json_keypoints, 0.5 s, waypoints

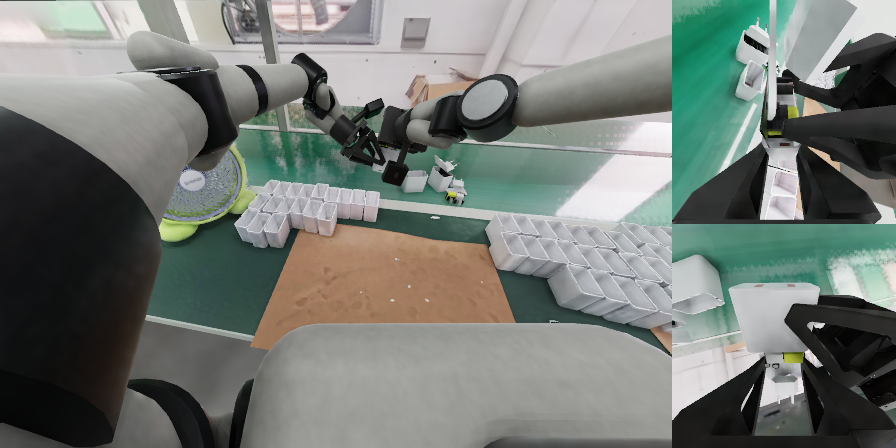R 564 -71 156, 83 10 -55, 5 97 26, 42. L 535 -44 108, -35 -77 -53, -75 -11 65, 30. Base. Camera 61 60 375, 70 0 -71, 0 -100 0
{"right": {"points": [464.0, -84.0, 221.3, 562.2, -101.2, 147.8, 565.1, -41.7, 163.5]}, "left": {"points": [576.9, 49.0, 172.2, 516.4, -46.4, 124.5, 553.7, -40.9, 92.1]}, "base": [0.0, 0.0, 0.000]}

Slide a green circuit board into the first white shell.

{"right": {"points": [458.0, -81.8, 213.8, 557.4, -79.1, 146.0, 558.4, -59.7, 151.1]}, "left": {"points": [576.9, 49.2, 172.1, 527.7, -44.4, 114.7, 542.7, -42.2, 101.6]}}
